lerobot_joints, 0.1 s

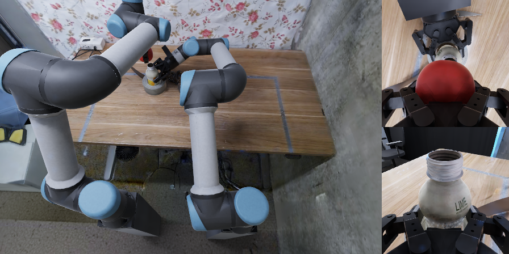R joints -173 -29 50 -71 -33 -135, 678 181 84, -46 78 -42, 87 50 -1, 62. L joints -195 -63 77 -104 -90 57, 682 200 219, -1 0 -100, -95 -31 1, 63. Camera -124 -50 947, 49 1 -87, 4 -100 1
{"right_j1.pos": -172.7, "right_j2.pos": -29.2, "right_j3.pos": 49.6, "right_j4.pos": -70.5, "right_j5.pos": -33.3, "right_j6.pos": -134.5, "right_grip.pos": 73, "left_j1.pos": -195.4, "left_j2.pos": -63.4, "left_j3.pos": 77.4, "left_j4.pos": -103.7, "left_j5.pos": -90.1, "left_j6.pos": 56.6, "left_grip.pos": 75}

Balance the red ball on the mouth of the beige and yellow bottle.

{"right_j1.pos": -172.7, "right_j2.pos": -29.2, "right_j3.pos": 49.6, "right_j4.pos": -70.5, "right_j5.pos": -33.3, "right_j6.pos": -134.5, "right_grip.pos": 27, "left_j1.pos": -197.0, "left_j2.pos": -63.5, "left_j3.pos": 80.1, "left_j4.pos": -106.2, "left_j5.pos": -90.2, "left_j6.pos": 55.0, "left_grip.pos": 27}
